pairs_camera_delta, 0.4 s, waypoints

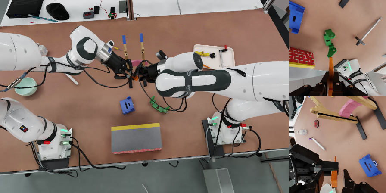R -36 -106 881, -67 8 74, 67 51 55, 42. L -64 -105 909, 69 51 51, 59 -81 1, 11. Camera 1050, -1 -42 -91

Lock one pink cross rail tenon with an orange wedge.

R: position x=+3 y=+1 z=-1 rotation rx=+0.1 ry=+0.1 rz=+0.0 grip=+1 | L: position x=+0 y=+0 z=+0 grip=-11
